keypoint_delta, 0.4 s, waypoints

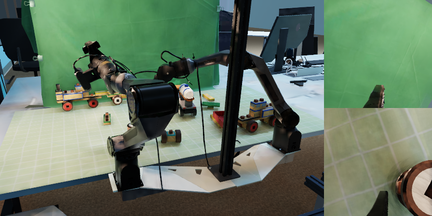R -95 411 917, -49 87 -1, -2 0 100, 78. L -244 156 921, -51 -23 83, -25 -89 -40, 72. Camera 499, 0 36 93, 100 0 0

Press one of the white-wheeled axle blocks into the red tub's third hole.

R490517498498499496499500505 L500500500499496498501504502
